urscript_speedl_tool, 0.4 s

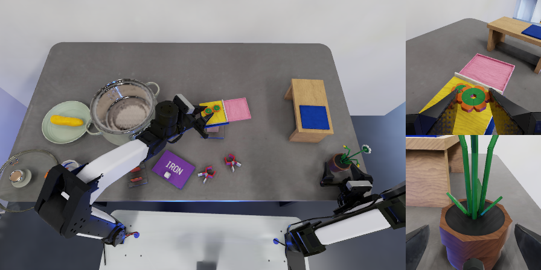R 505 820 251, -1 17 98, 100 0 1, 87. L 17 669 388, 74 35 58, 63 -4 -77, 31. Camera 855, 0 91 41, 100 0 0

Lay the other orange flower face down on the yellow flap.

speedl(in_tool([0.001, 0.000, 0.000, 0.00, 0.00, 0.00]), a=5) # right
rq_move(1) # right
speedl(in_tool([-0.049, -0.002, 0.016, 0.01, 0.01, 0.01]), a=5) # left
rq_move(198) # left
